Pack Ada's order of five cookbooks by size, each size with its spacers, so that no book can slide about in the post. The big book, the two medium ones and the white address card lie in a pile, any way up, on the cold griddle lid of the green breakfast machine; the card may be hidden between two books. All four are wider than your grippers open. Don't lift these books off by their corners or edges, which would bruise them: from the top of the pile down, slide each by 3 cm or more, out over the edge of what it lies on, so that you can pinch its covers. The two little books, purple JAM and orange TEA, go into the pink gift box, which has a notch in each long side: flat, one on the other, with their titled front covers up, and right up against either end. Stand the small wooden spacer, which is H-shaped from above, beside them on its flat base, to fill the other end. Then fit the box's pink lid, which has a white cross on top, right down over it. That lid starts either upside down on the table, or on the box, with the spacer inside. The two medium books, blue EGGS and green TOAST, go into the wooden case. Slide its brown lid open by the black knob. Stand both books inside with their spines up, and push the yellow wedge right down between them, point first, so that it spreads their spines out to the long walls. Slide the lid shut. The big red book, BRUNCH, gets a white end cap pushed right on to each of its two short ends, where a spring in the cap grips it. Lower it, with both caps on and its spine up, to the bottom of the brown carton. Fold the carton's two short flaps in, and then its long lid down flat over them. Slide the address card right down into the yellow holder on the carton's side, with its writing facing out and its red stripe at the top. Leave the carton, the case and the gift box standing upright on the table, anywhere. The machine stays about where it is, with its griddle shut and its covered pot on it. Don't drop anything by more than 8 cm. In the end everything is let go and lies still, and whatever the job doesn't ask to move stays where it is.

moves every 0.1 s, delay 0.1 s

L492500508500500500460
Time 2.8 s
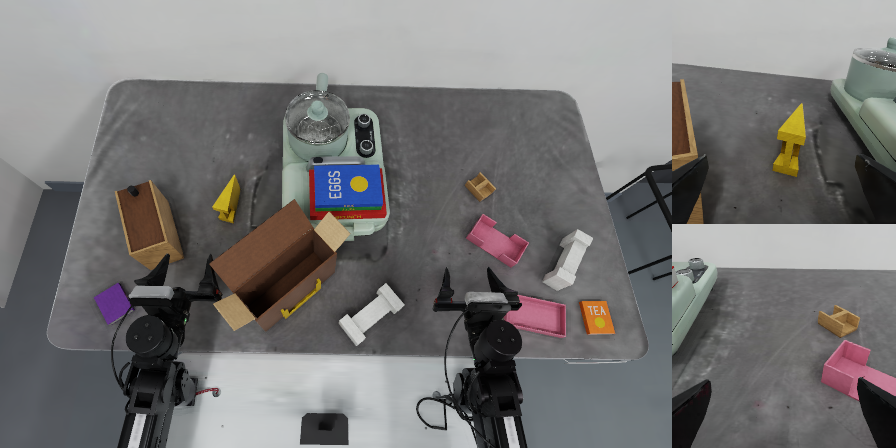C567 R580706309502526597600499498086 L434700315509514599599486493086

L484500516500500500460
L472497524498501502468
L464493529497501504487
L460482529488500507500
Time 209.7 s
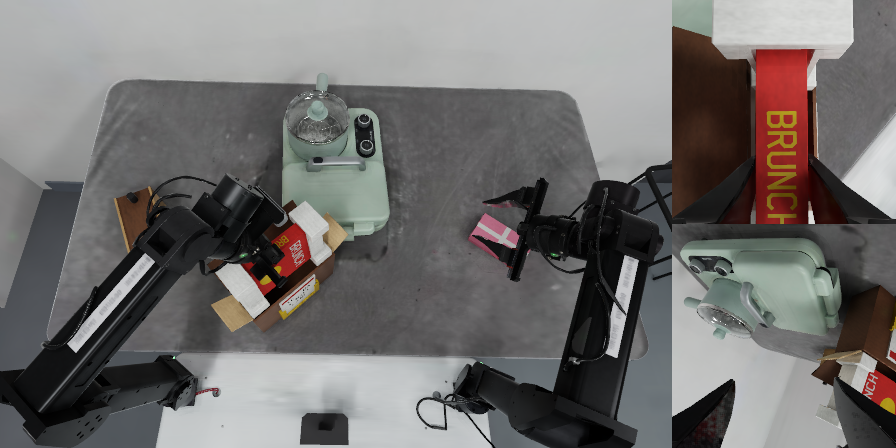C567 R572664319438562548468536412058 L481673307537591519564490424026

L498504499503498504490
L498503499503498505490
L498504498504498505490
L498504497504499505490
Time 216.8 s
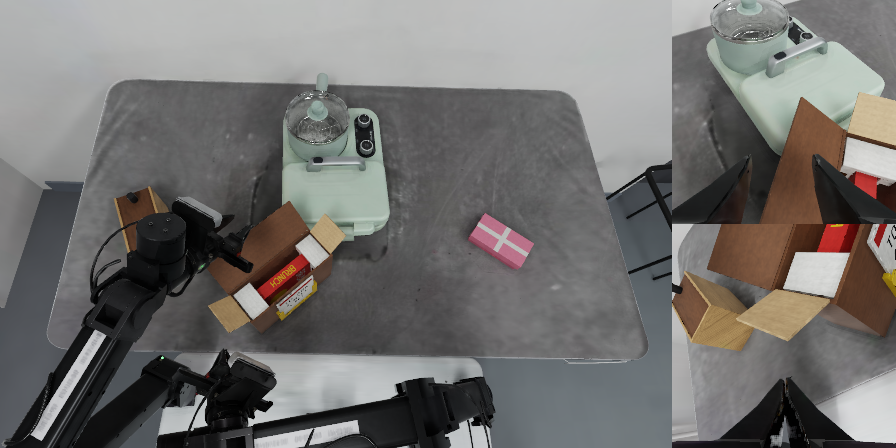C567 R458687267475563574570564469000 L466670321546557568584495446034

R497507507505500498500
R500504502503500498500
R501503502503500498500
R502504501503500497500
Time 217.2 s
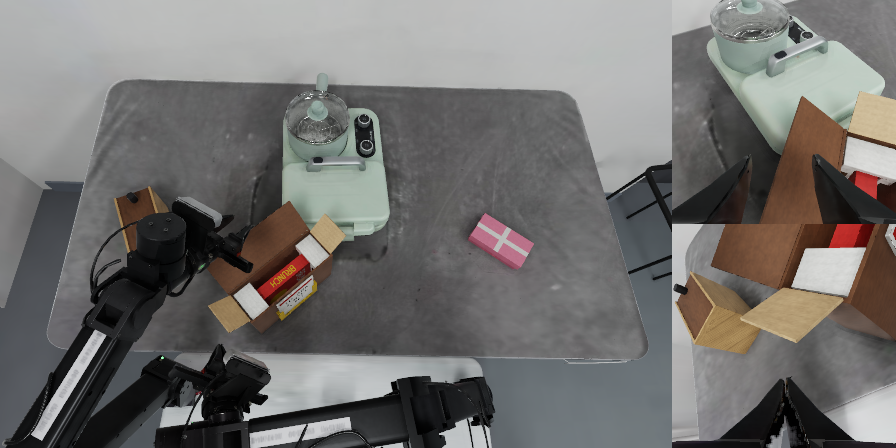C567 R455689269474560576570566472000 L465670321546557568584495446034

R502504501503500497500
R502504501502500497500
R501502500
hold
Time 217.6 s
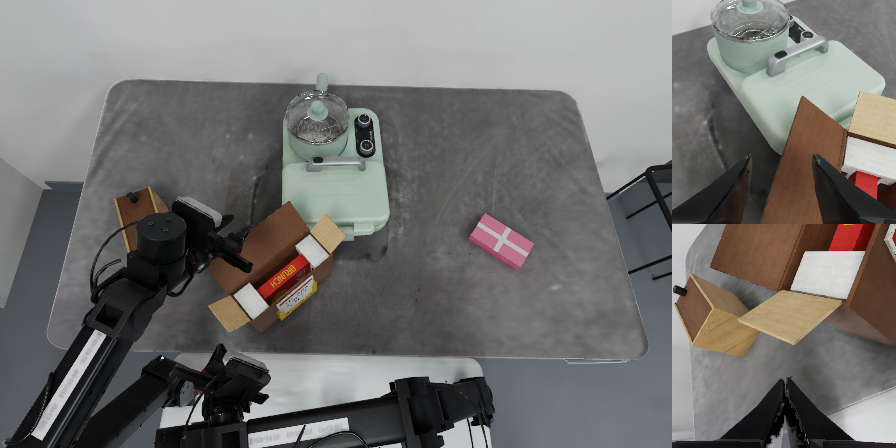C567 R456690270476559577571565473000 L465671321546557568584495447034

hold
hold
hold
R496506509
R493513517500499501500
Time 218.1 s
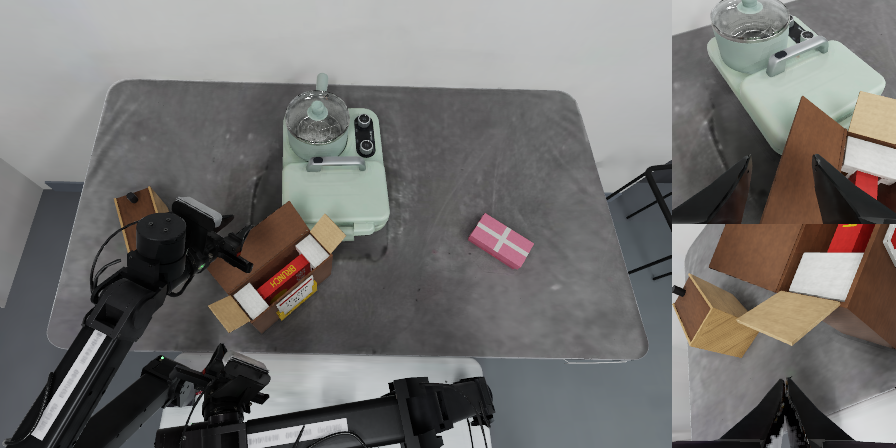C567 R456691270476559577572565473000 L465671321546557568584495446034

R497513521
R502507518
R508492514
R512483514
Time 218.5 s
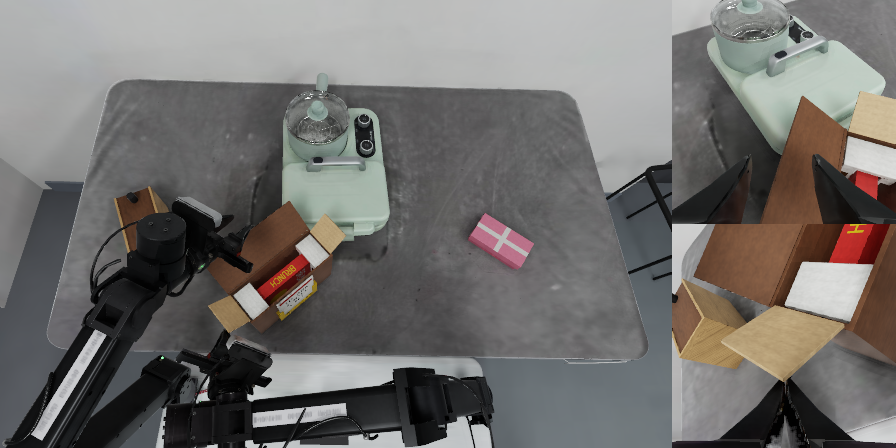C567 R456695277476558578572564474000 L465671321546557568584495446034

R517484517
R520489520
R521499521
R521505521
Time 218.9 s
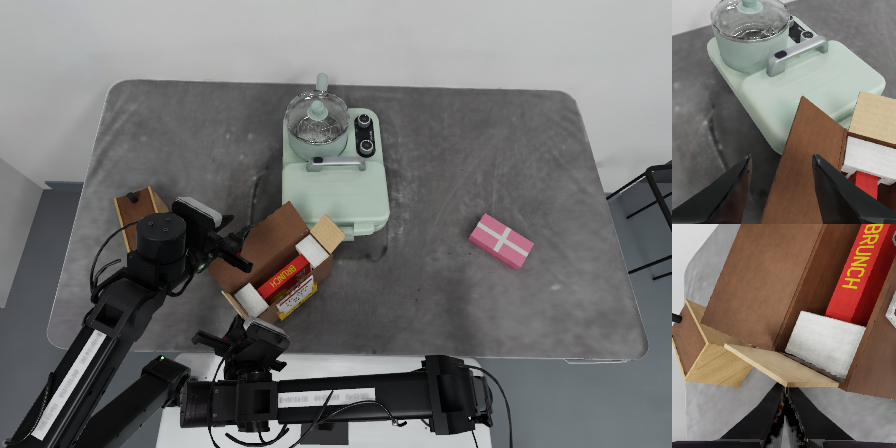C567 R464690284476558578572565474000 L465671321546557568584495446034

R516514517
R512519514
R505518508
R501513504
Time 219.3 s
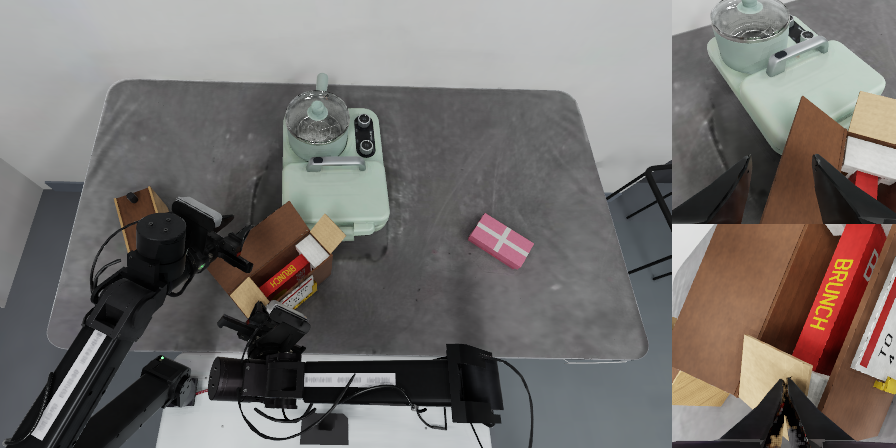C567 R471696290477558578572564474000 L465671321546557568584495446034

R498506500
R498502499
R499495499
R500488499
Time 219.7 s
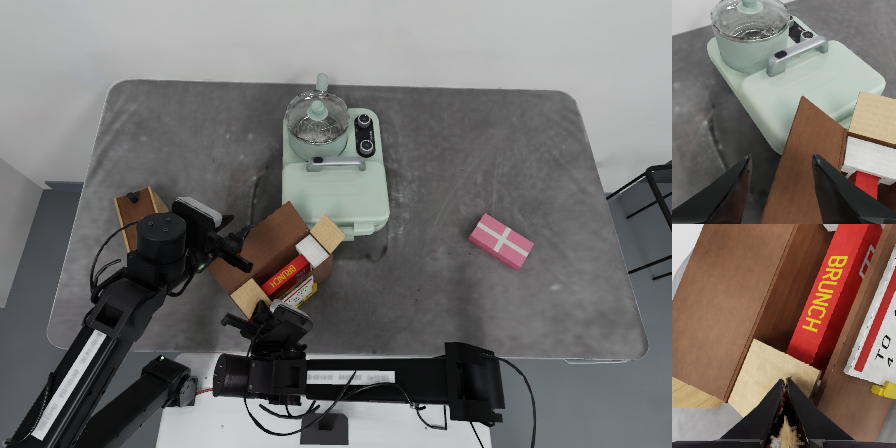C567 R472698291476558578572565474000 L465671321546557568584495446034

R500482499
R499479499
R500487499
R500495499
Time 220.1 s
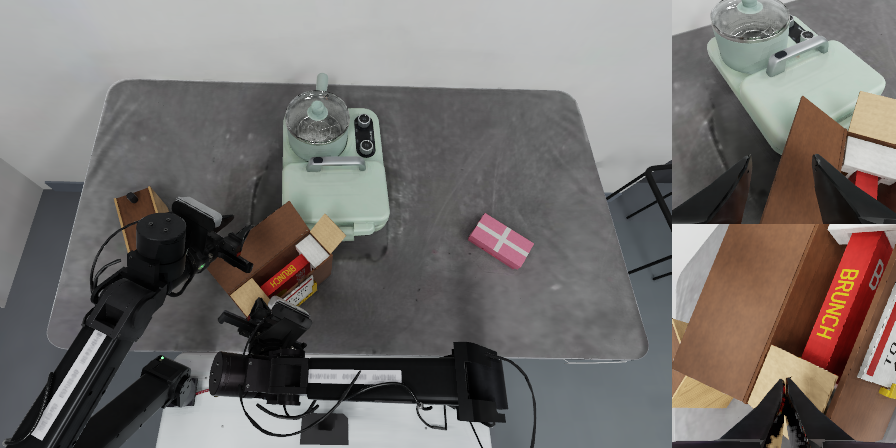C567 R472692291476558578572565474000 L465671321546557568584495446034

R500498499
R499498499
R499498499
R499498499
